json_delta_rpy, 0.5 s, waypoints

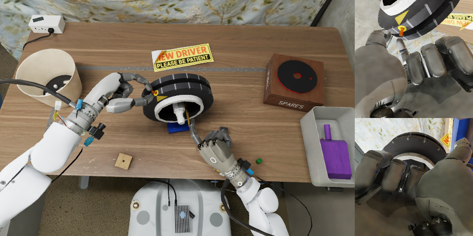R 458 -97 101, 98 -4 -18, -16 -71 -68, 90, tips -51 -124 234, -48 -233 233, -9 -152 134, 12 -153 130, 32 -156 123. L 480 80 287, 11 -86 -50, 99 15 -5, 15, tips -50 156 225, -50 180 226, -23 155 128, -2 156 126, 18 165 120. Camera 163 4 823, 41 0 -91, 0 -100 0

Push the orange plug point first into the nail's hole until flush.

{"right": {"position": {"x": -0.4, "y": 0.1, "z": -0.9}, "rotation": {"roll": 0.6, "pitch": 0.5, "yaw": -0.5}, "grip": 0.97, "thumb": {"thumb_x": 0.4, "thumb_y": -0.9, "thumb_z": 0.2}, "index": {"index_x": 0.5, "index_y": 1.5, "index_z": 0.5}}, "left": {"position": {"x": -0.5, "y": -9.3, "z": -16.8}, "rotation": {"roll": 0.0, "pitch": 1.4, "yaw": -1.0}, "grip": 0.18, "thumb": {"thumb_x": 0.3, "thumb_y": 0.5, "thumb_z": -0.2}, "index": {"index_x": 0.2, "index_y": -0.5, "index_z": -0.2}}}
